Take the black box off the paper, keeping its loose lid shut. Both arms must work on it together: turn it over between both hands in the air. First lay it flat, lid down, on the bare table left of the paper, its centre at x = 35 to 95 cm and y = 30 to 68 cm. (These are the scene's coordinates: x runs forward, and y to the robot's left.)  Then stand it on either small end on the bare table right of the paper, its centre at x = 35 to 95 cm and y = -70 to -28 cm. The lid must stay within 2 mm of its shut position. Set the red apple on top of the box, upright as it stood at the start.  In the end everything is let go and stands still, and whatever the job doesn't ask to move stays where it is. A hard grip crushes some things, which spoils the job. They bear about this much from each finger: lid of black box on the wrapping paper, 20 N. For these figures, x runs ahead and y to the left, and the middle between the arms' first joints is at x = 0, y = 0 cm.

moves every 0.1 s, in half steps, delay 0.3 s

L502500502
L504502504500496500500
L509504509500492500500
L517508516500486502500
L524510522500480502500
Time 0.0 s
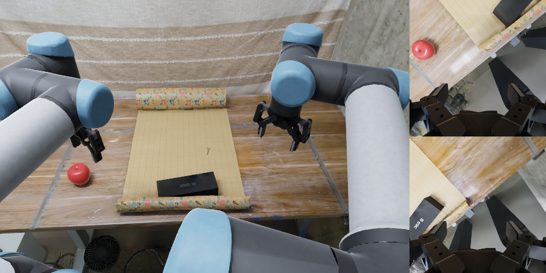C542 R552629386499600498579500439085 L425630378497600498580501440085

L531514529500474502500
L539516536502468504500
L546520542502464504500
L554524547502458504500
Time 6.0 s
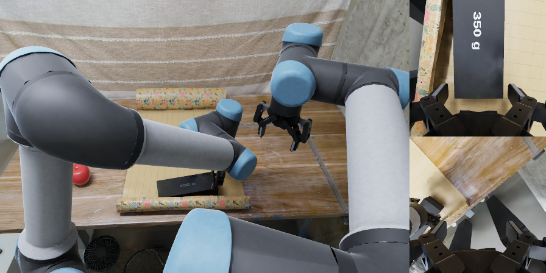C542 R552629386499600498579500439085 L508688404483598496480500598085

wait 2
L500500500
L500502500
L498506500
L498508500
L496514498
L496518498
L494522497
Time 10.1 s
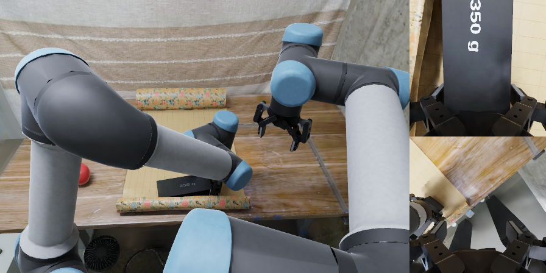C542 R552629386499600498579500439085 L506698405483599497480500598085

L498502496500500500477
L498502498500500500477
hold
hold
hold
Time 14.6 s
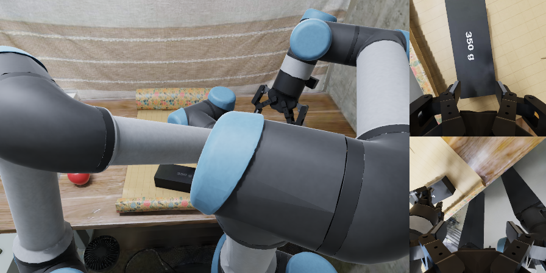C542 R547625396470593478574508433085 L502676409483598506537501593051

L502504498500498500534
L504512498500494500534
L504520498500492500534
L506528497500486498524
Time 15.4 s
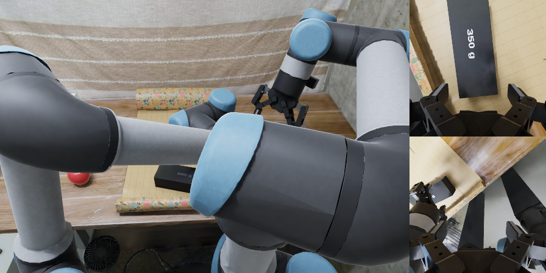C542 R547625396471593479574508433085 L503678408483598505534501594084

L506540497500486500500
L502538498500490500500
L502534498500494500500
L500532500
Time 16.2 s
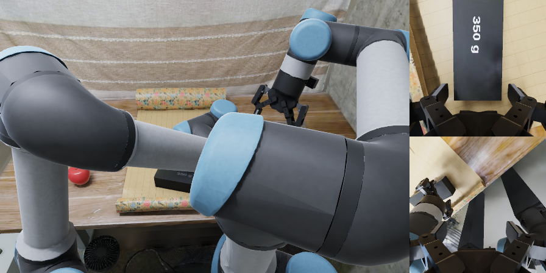C542 R547625396471593479574508433085 L504687407483598504523500597085

L496524502
L496520502
L494518501
L494516501
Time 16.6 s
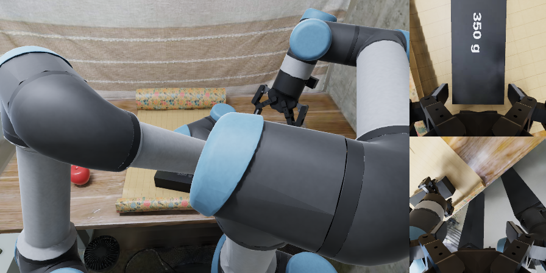C542 R547625396471593479574508433085 L504691407483598504523500597085

L494516501
L494516501
L496514504
L496514504
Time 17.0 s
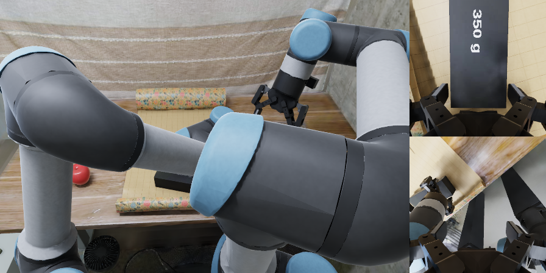C542 R547625396471593479574508433085 L504693407483598504523500597085

L496512504
L494512501
L494510501
L494510501
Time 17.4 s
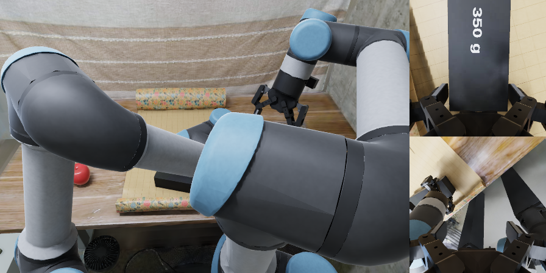C542 R547625396471593479574508433085 L503695407483598504523500597085

L496510502
L496510504
L496508504
L496508504
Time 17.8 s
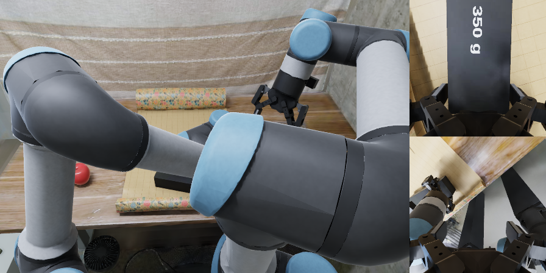C542 R547625396471593479574508433085 L503696407483598504523500597085

L496508502
L496508502
L496508502
L496506502
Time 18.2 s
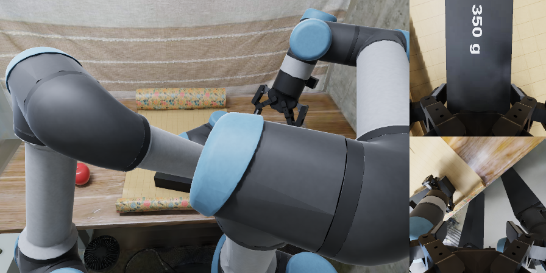C542 R547625396471593479574508433085 L503697407483598504523500597085

L496506502
L496506504
L496506504
L496504504
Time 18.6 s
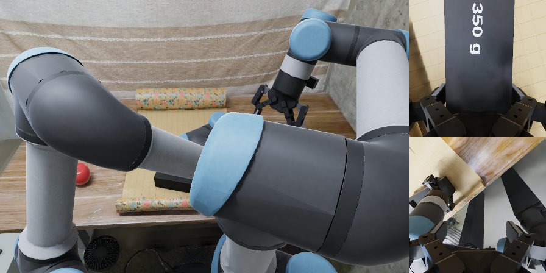C542 R547625396471593479574508433085 L503698407483598504523500597085

L496502502
L496502502
L496500502500500500466
L498500502500500500466
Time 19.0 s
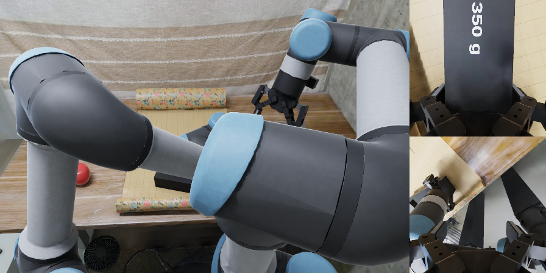C542 R547625396471593479574508433085 L503698408483598504523500597085

L498500502500500500466
hold
L500500500500500500476
L500500500500500500477
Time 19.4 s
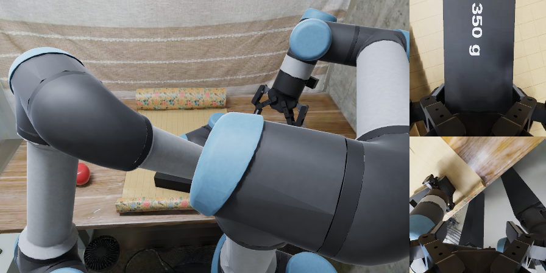C542 R547625396471593479574508433085 L502699408483598504523500597085

L500500500500500500477
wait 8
L500498500
L500496500
L500490500
L500486500500502500490
L500476502500506500490
L502466504500508500490
L501456506500514498490
L501450508500516498490
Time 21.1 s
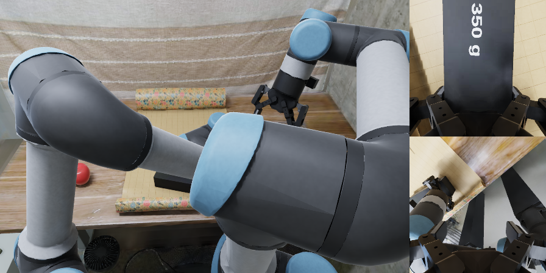C542 R547625396471593479574508433085 L502698408483598504523501597074

L501448508500516498490
R500498502 L501446508502518498490
R498498504498500502500 L499446508502520498490
R497498506498500504500 L499444510502522498490
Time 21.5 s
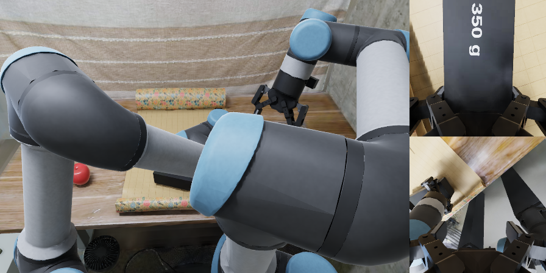C542 R547625396471593479574508433085 L502695408483598504527501596074

R497496506 L499452508502520498490
R495494508495502506500 L499450510502522498490
R495492512495502508500 L499450510500524498490
R495490514493504511500 L499446510500526498490
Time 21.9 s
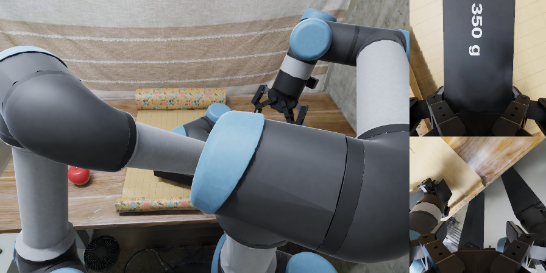C542 R546625396470593478574508433085 L501689408483598505535501594074

R495490514493504511500 L499450510500524500490
R494490518491504513500 L497448510502526500490
R494488520489504513500 L495448510502528498490
R492486521489504515500 L493446509502530498490
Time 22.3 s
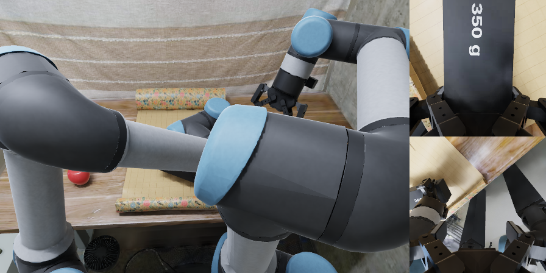C542 R546624397467591476573508432085 L501685409484598507544501590074

R492486521489504515500 L495448510502528498490
R492486521489504515500 L493448509500530498490
R492486523488504517500 L493448509500532498490
R492486523488504517500 L491446509500534498490
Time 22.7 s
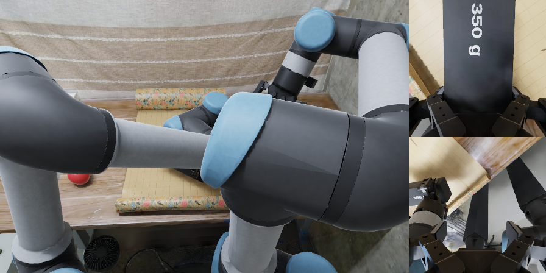C542 R545623399461588472571509430085 L500679410485598509554501584074

R494488522489504515500 L493450509502530498490
R494486522488504517500 L491448509502532498490
R492486523488504517500 L491448509502532498490
R492486523488504517500 L491446509502534498490
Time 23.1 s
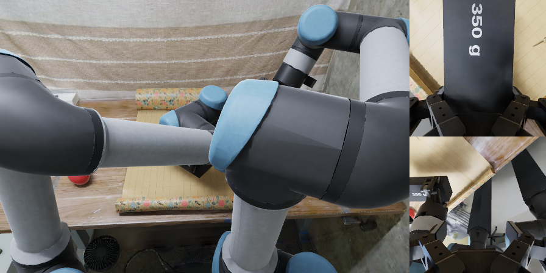C542 R544622401455584469569511429085 L498674411486599510565501576074

R492486521489504515500 L491450507502532498490
R492486523489504515500 L491450507502532498490
R492486523488504517500 L491448509500534498490
R492486525488504517500 L489446509500536498490
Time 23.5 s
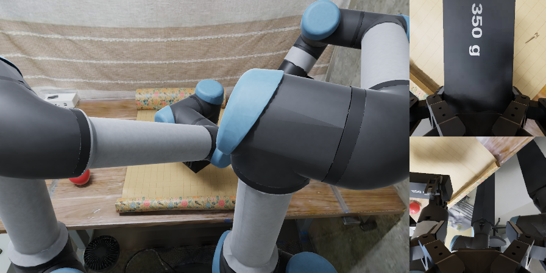C542 R542620404449579465567512427085 L497669411488599512574501567074

R494488522489504515500 L491450509500532500490
R494488524488504517500 L491448507502532498490
R494486524488504517500 L491448507502534498490
R492486523488504517500 L489446507502536498490
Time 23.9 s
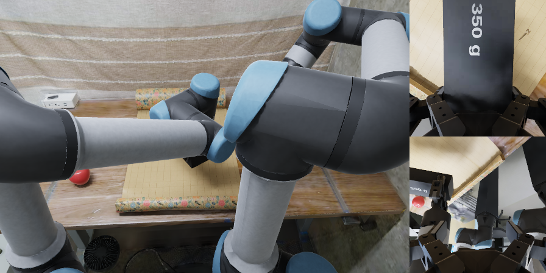C542 R541619406443573462565512425085 L496665412490599513583501556074

R494486522489504515500 L491450507502532498490
R492486523489504515500 L489450507500532498490
R492486523488504517500 L489448507500534498490
R492486525488504517500 L489446507500534498490
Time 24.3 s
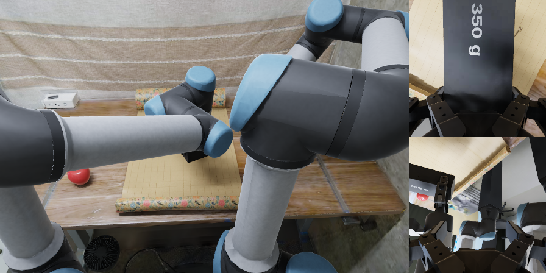C542 R540618409438567459563513424085 L494660413492599515590501544074

R494488522488504517500 L491450507500532498490
R494488524488504517500 L491448507502532498490
R494486524488504517500 L491448507502534498490
R492486525488504517500 L489446507502536498490
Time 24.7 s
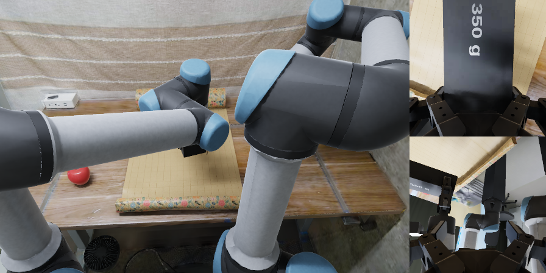C542 R539616411433561457562513422085 L493655413494599515595501533074

R494488522489504515500 L491450507502532498490
R492488523489504515500 L489448507500532498490
R492486523488504517500 L489448507500534498490
R492486525486504517500 L489446507500534498490
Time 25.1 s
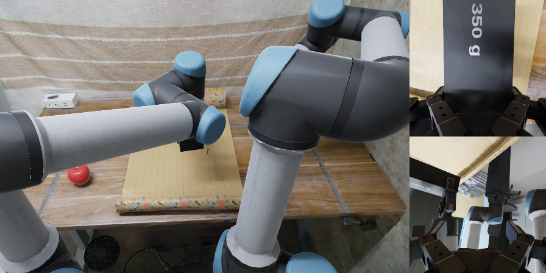C542 R538615414428553455559513420085 L491650414496599516599501517074

R494488522489504515500 L491450507502532498490
R494488524489504515500 L491448507502532498490
R492488523488504517500 L489446507502534498490
R492486525488504517500 L489444507502536498490
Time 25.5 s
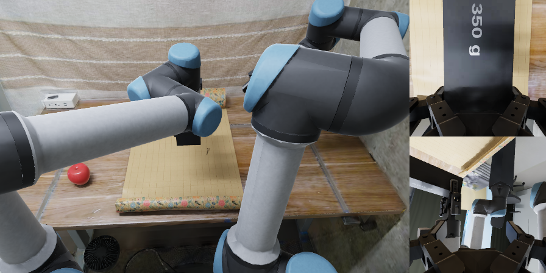C542 R537614416424545454557513419085 L490645415499599516600501503074

R492488521488504517500 L489448505502532498490
R492486523488504517500 L489448505500532498490
R492486523488504517500 L489448505500534498490
R492486525486504517500 L489446505500534498490
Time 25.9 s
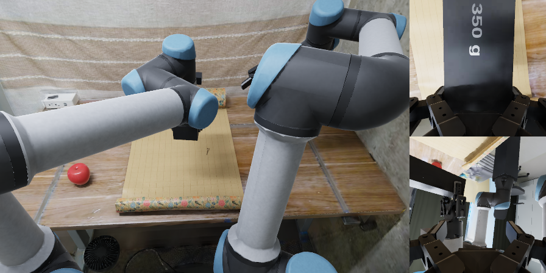C542 R536612419420538453555513417085 L488640416501599516599501489074

R492488521489504515500 L489450505502532498490
R492488523489504515500 L489448505502532498490
R490488523488504517500 L489446507502534498490
R490486525488504517500 L489444507502536498490
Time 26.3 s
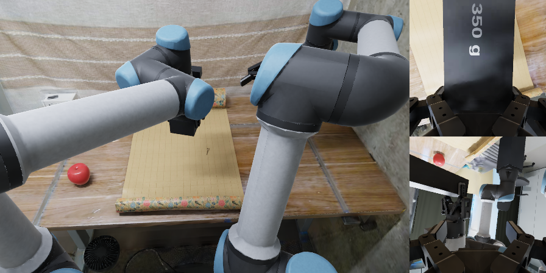C542 R535611421417530453552512416085 L487636416503599516597501477074

R490488521489504515500 L489448505502532498490
R492488523488504517500 L489448505500532498490
R492488523488504517500 L489448505500534498490
R490486525486504517500 L487446505500534498490
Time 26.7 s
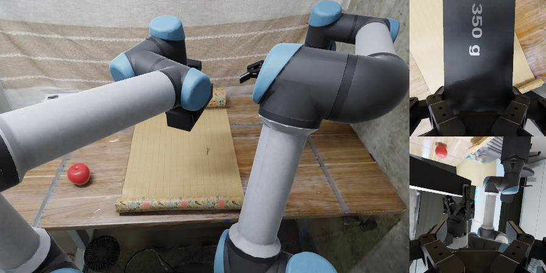C542 R534610424415522453550511414085 L486631417505599515593501464074

R492488521489504515500 L489450505502532498490
R490488523489504515500 L489448505502532498490
R492488523488504517500 L489446505502534498490
R490488523488504517500 L487444505502536498490
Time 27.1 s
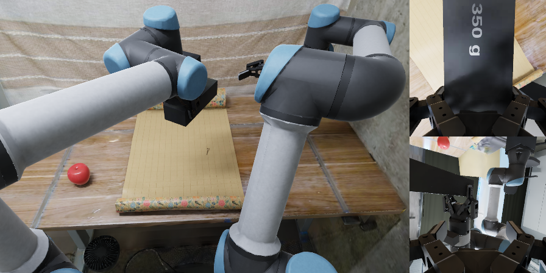C542 R533608427412513454548510413085 L484625418508599514587500450074

R492488521488502517500 L489448505502532498490
R492488523488504517500 L489448505502532498490
R492488523488504517500 L491446507500532498490
R490486525486504517500 L493444507500534498490
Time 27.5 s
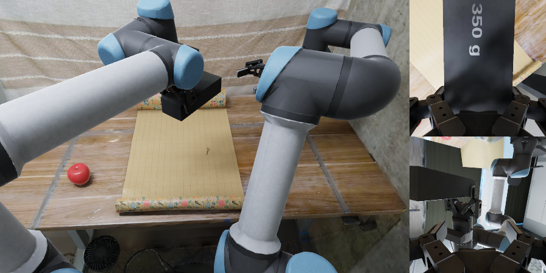C542 R532606429411504455545509411085 L483620418510599513579500438074

R492488523489504515500 L493450507500530498490
R492488523489504515500 L497452508500530498490
R492488521489502515500 L499454508500528498490
R492490521489502515500 L501454508502528498490
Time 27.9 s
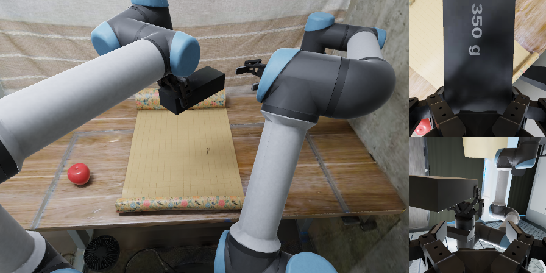C542 R531605432410496456543507410085 L481615419512599511570500428074

R492490519489502515500 L501456508502526500490
R492492517491502513500 L501462508502524500490
R492492517491502511500 L503464508500520500490
R493492515493504511500 L505466509500518498490
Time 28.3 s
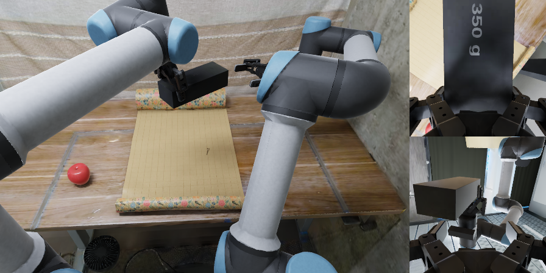C542 R530604434410489458542505409085 L481610420513599510561500421074

R495492516493504509500 L505468509500516498490
R495492516493502509500 L505470509500516498490
R495492514493502509500 L505472507500514498490
R495494514493502509500 L505474507500512500490
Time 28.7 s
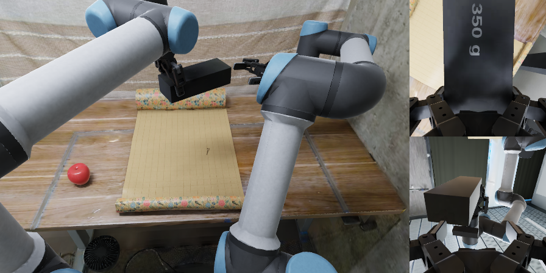C542 R529603436410482459541504409085 L481606421514599509554500416074

R495494512495502508500 L506476505500512500490
R497496510495502506500 L504480504500508500490
R497496508495502506500 L504482504500508498490
R497496508495500506500 L504484504500508498490
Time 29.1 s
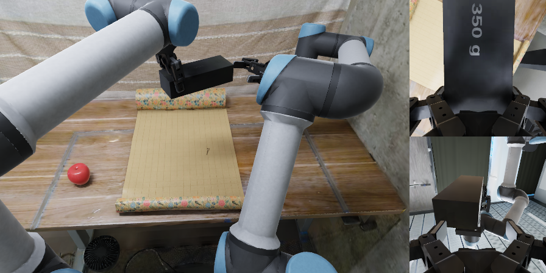C542 R529602438411477461539503408085 L481604422515599508548500412074

R497496508497500506500 L504484504502506498490
R495496508497500506500 L504484502502506498490
R495496508 L504484502
R497496508497500506500 L504484502500506500490
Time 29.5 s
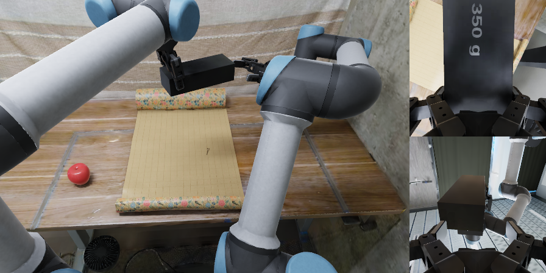C542 R528601439411474462539502408085 L482602422515599507545500411074

R497496508 L504486502
R497496506496502504500 L504486502500506500490
R497498506 L504486502
R497498506496502504500 L504486502500506498490
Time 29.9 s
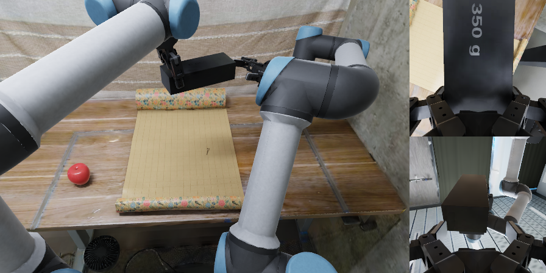C542 R528601440412472463538502408085 L482601423515599507543500410074

R497498506 L504486502
R497498506 L504488502
R497498506498500504500 L504488502
R497498506 L504486502502504500490
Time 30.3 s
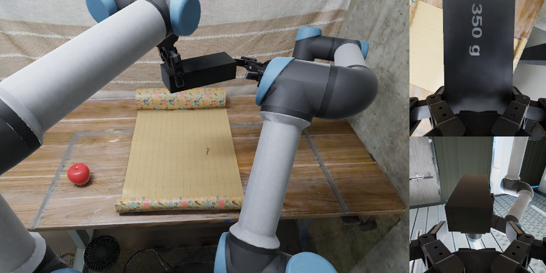C542 R528600440412470464538501407085 L482600423515599506541500409074

R497498506498500504500 L504486502
R498498504 L504486502502504500490
L504488502
L504490500
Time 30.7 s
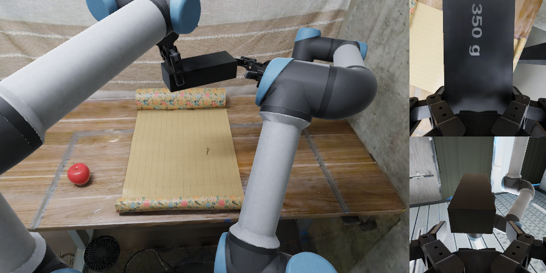C542 R528600441412468465537500407085 L483599423515599506539500408074

L504492500
L502494500
L502494500
L502496500
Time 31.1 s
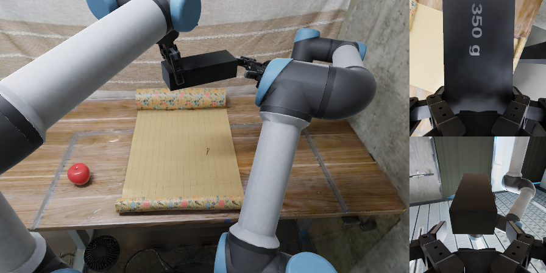C542 R527600441413467465537500407085 L483598424515599506538500408074

hold
hold
hold
hold
